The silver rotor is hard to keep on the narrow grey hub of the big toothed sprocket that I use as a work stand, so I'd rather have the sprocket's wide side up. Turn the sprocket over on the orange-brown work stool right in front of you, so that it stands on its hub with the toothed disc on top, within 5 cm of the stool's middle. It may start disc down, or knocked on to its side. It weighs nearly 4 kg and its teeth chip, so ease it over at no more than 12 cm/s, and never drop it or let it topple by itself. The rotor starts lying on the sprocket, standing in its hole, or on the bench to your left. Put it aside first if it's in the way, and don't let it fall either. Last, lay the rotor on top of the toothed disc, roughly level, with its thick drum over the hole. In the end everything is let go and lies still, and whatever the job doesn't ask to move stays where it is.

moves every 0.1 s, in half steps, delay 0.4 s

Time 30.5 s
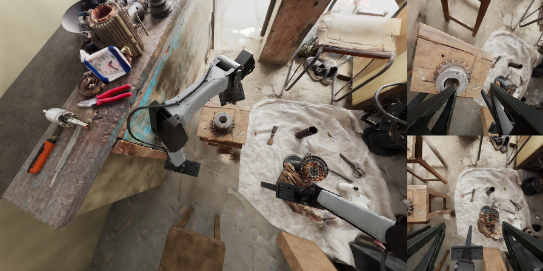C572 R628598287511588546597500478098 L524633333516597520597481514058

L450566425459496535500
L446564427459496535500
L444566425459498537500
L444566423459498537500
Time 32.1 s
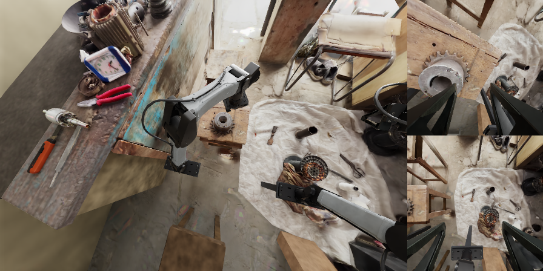C572 R628598287511588546597500478098 L527645329509599509597489522058

L465502469485500515500
L472500477489500513500
L477500484491500509500
L485500491495500506500
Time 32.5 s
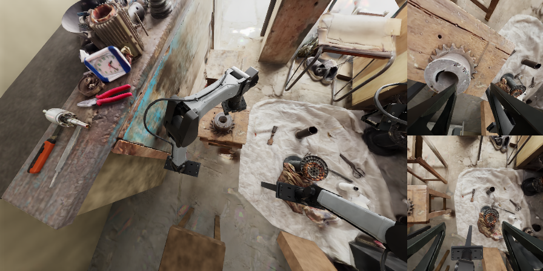C572 R628598287511588546597500478098 L524646326504600504597495522058

L492498497
hold
hold
hold
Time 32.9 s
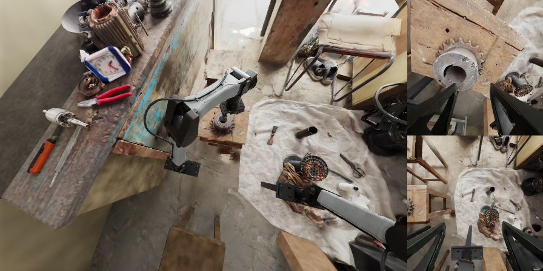C572 R628598287511588546597500478098 L521647322499600498598502522058

hold
L500508502
L500518502
L500534502
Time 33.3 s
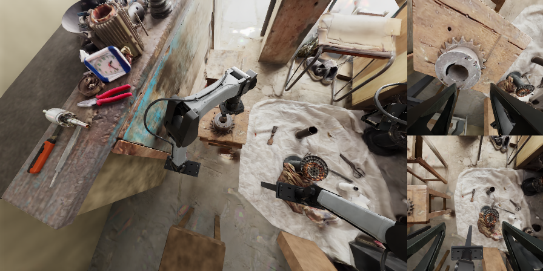C572 R628598287511588546597500478098 L521647322498600498598503522058

L501544506
L503542508
L507538511504500496500
L509534511504500496500
L509534511504500496500
L507530509
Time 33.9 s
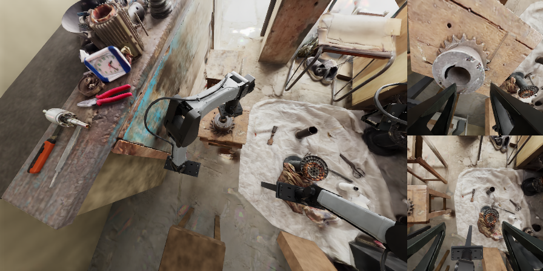C572 R628598287511588546597500478098 L519652321496600496597505522058

L505528508
L505526508
L505526506
L503526506
